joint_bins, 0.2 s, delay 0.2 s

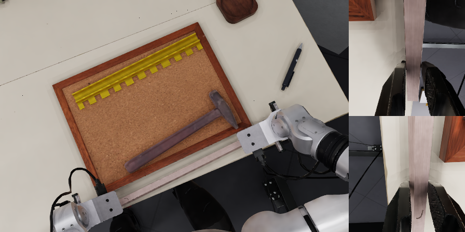R joints -41 -104 69 -22 14 13 44, 181 -292 26, 7 2 -100, 100 3 7, 18. L joints -57 67 -74 -55 2 92 -66, 156 175 26, -4 9 -100, -100 -4 4, 17. Camera 136 -35 850, 19 -8 -98, -39 -92 0

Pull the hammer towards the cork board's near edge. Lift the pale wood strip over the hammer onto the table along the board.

128 128 128 128 128 128 128 11 128 129 128 128 128 127 128 3
